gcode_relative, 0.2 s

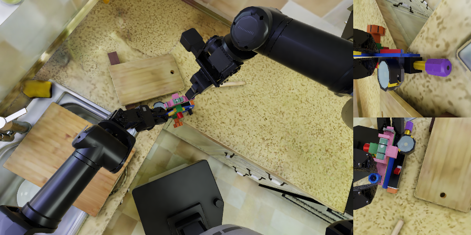R 507 -138 174, -2 8 -100, 26 -96 -8, 20. L 485 -32 83, 2 -70 -71, 100 2 0, 6. Camera 363 79 799, 13 -20 -97, -36 -92 14

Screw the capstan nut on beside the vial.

T1 G91 G1 X0.3 Y1.0 Z1.1 A0.1 B-0.1 C0.6 S35.9
T2 G91 G1 X0.0 Y0.0 Z0.0 A0.0 B0.0 C0.0 S0.0
